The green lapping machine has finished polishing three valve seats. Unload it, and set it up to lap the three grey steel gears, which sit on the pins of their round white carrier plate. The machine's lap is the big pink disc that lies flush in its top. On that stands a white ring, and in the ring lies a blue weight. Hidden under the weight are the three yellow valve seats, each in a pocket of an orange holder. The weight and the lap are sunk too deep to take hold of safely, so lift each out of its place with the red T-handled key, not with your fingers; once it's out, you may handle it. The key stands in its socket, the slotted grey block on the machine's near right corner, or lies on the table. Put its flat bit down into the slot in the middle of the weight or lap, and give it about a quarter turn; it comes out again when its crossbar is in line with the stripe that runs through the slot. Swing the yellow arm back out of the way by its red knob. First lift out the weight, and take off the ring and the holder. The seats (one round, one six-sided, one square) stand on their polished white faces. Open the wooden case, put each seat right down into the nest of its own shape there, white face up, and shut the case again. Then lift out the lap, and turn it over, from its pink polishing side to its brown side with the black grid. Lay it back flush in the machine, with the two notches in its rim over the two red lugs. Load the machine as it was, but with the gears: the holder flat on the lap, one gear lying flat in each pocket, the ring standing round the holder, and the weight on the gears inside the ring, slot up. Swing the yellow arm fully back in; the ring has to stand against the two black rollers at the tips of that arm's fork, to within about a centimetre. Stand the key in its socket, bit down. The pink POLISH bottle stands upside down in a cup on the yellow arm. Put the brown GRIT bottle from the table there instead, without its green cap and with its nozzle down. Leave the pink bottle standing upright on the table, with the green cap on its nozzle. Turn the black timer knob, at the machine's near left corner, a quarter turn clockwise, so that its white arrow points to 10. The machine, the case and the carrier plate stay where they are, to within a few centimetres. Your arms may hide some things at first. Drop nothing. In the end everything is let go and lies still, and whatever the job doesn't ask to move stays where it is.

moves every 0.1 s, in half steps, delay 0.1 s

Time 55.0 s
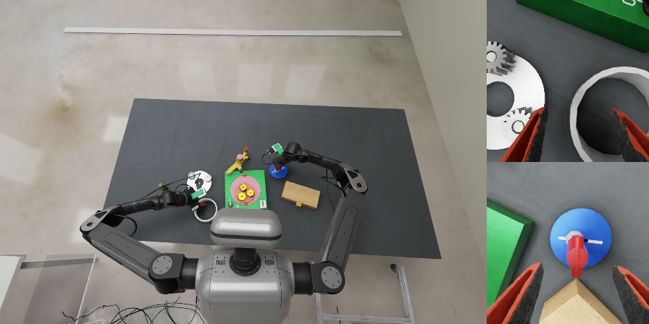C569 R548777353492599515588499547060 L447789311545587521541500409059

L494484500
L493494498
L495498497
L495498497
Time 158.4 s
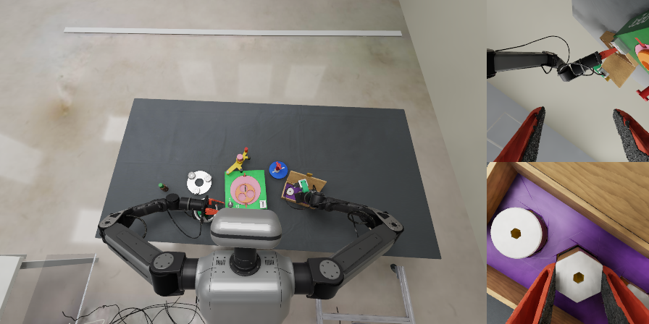C569 R577801317494593535597498523035 L476768295599501489507566574059

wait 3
R501508502
R501514502
R500512500500500500514
R498506499500500500508
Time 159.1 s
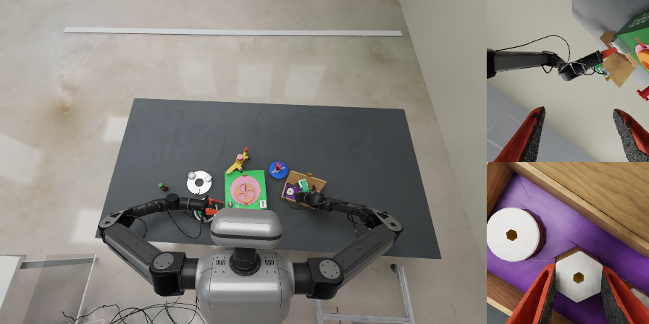C569 R577802317494593535597498523039 L476768295599501489507566574059

R498502501
hold
hold
hold
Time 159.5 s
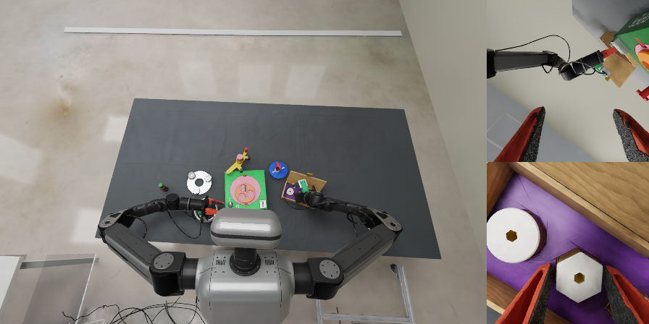C569 R577802317494593535597498523043 L476768295599501489507566574059

hold
R501490498
R501478498
R504466499
R505460503
R508458506
R508460506
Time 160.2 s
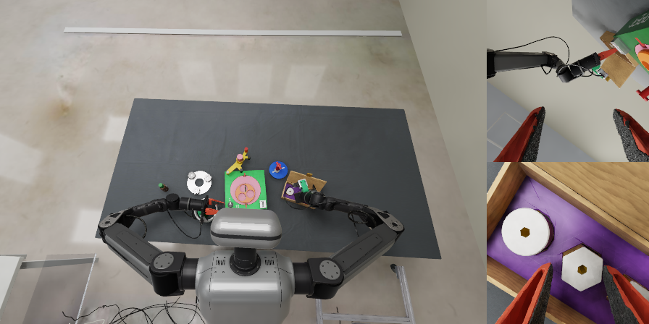C569 R576798317493594534597499523043 L476768295599501489507566574059

R508460506
R507460504
R507464504
R507476504
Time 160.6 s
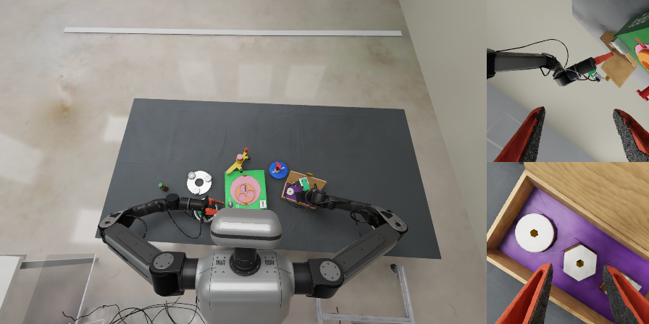C569 R576792317493594534597499524043 L476768295599501489507566574059

R507486504
R506492500
R506492500
R504494501
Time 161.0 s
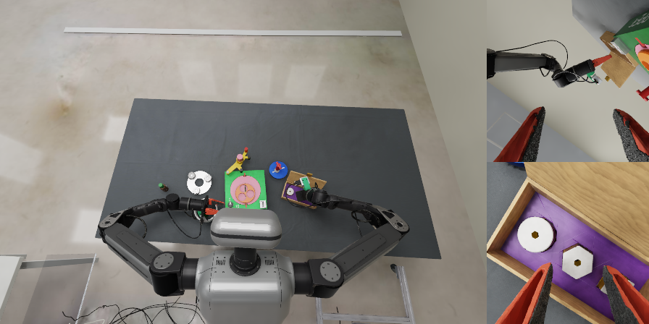C569 R576791317493593535597499523043 L476768295599501489507566574059

R502498499
R502500499
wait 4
R502494506
R508474521497502497500
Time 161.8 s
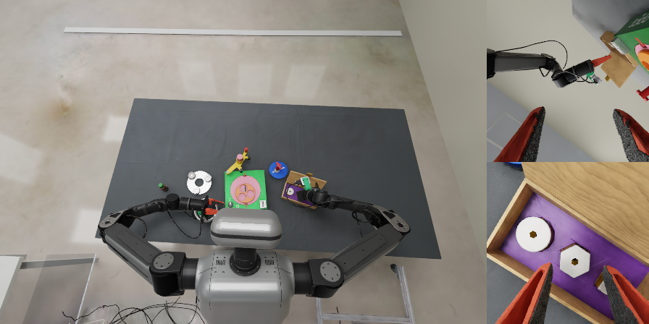C569 R577790317493594535597498523043 L476768295599501489507566574059

R518444541496504495500
R522410562498504492500
R517382570498504492500
R511362568496502495500
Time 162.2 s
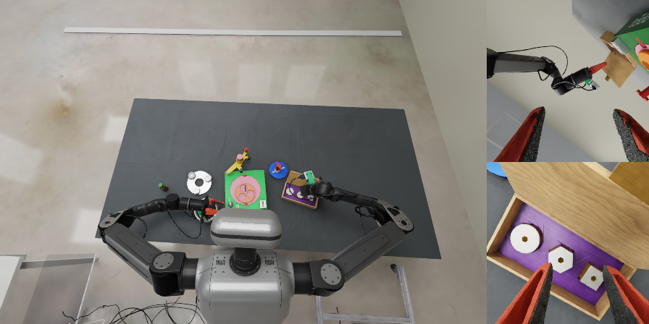C569 R582778323499596528598495520043 L476768295599501489507566574059

R506354559499500496500
R503358547500500500500
R497380534500498500500
R496418524
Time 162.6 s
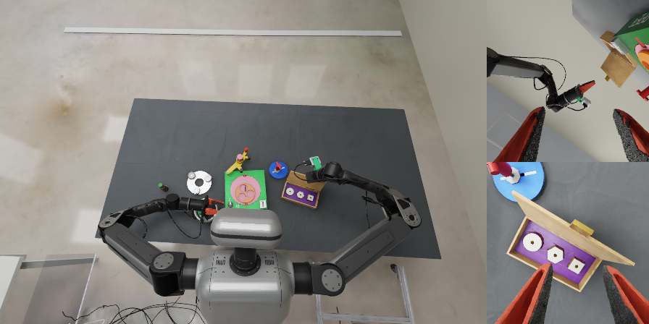C569 R584754330500597523598496519043 L476768295599501489507566574059

R494458514
R496484507
R497496503
hold
